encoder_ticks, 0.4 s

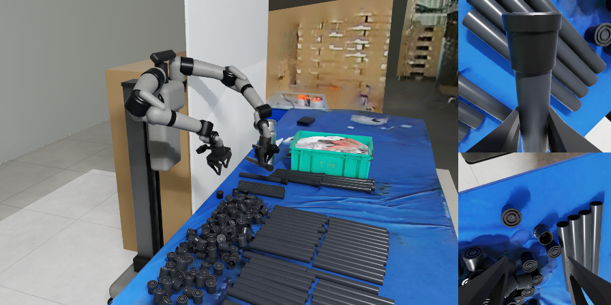R joints -61 69 -79 -125 -38 -23 -48, 316 -104 139, 7 28 -96, 24 93 29, 54. L joints -78 23 -88 -71 77 53 -20, 455 73 113, -2 -22 -98, -75 -64 16, 24. Camera 898 -1663 826, -31 89 -34, 94 33 0
1356,2831,1155,629,1613,1789,1507,54,1161,2305,1045,1238,2922,2655,1820,24

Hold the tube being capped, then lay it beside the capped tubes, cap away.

1358,2740,1128,676,1614,1828,1345,55,1240,2243,1113,1414,3046,2737,1926,10
